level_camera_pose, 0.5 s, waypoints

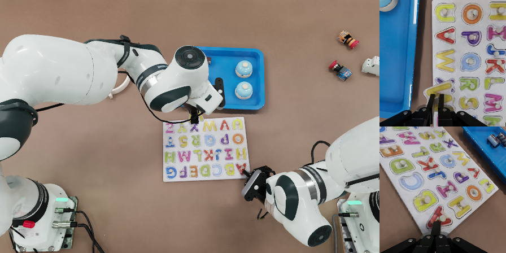R 166 1021 215, -34 73 60, 54 -37 76, 0. L -10 945 403, 2 100 1, 5 1 -100, 9. Camera 1043, -3 93 35, 100 3 0
R541755304466573560554463576000 L497736351502600501505501400009

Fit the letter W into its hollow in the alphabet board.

R542758302466573559553464576000 L509747349500600500495500400000
